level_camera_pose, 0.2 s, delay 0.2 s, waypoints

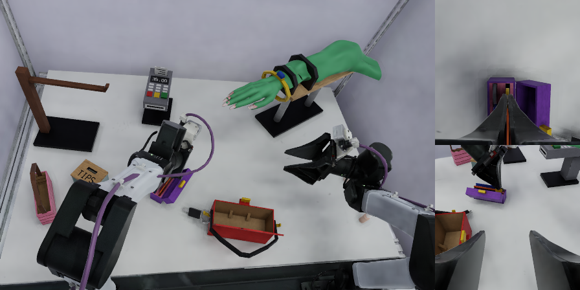R 318 653 456, -98 -3 20, 20 1 98, 50. L 29 788 487, 32 70 64, 90 -1 -44, 3. Camera 859, 15 80 58, 98 -18 0
R580663364402497520520501598050 L507697372532570564590499456003

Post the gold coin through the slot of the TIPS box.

R579663364402497520520501598050 L508692373533568566590500456000
